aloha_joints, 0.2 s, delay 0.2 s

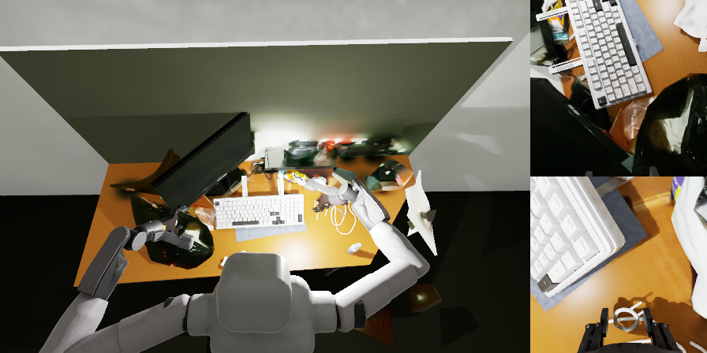R joints 58 62 -73 -87 28 41 50, 460 -266 56, 17 30 -94, 87 -48 0, 42. L joints -77 112 83 -130 -7 -6 -48, 341 318 233, 52 -31 -80, -77 24 -59, 70. Camera -8 0 1258, 46 -1 -89, -1 -100 1
[-1.352, 1.960, 1.446, -2.261, -0.123, -0.110, -0.840, 0.99, 1.009, 1.074, -1.276, -1.514, 0.488, 0.719, 0.877, 0.59]

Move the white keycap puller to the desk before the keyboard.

[-1.352, 1.960, 1.446, -2.261, -0.123, -0.110, -0.840, 1.00, 0.937, 1.135, -1.272, -1.662, 0.448, 0.692, 0.857, 0.43]
